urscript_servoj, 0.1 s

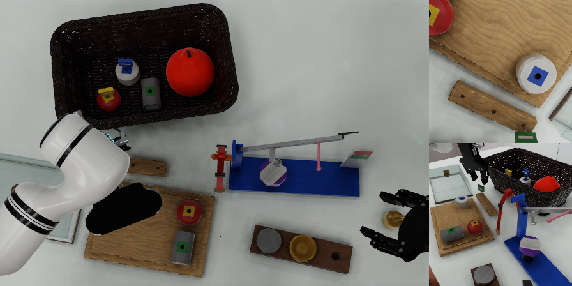R joints 75 92 -93 112 110 107 168, 249 -188 172, 39 66 -64, 86 -52 0, 51. L joints -31 -112 -73 -92 -17 94 -59, 364 221 79, 27 11 -96, -37 93 0, 35. Camera 93 41 1025, 29 0 -96, 1 -100 0
servoj([1.3104, 1.6048, -1.6316, 1.9490, 1.9268, 1.8670, 2.9314]) # right
rq_move(46) # right
servoj([-0.5360, -1.9503, -1.2692, -1.6042, -0.3031, 1.6477, -1.0271]) # left
rq_move(112) # left

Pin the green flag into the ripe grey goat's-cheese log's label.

rq_move(43) # right
servoj([-0.5314, -1.9697, -1.2506, -1.4939, -0.2887, 1.5445, -1.0108]) # left
rq_move(106) # left
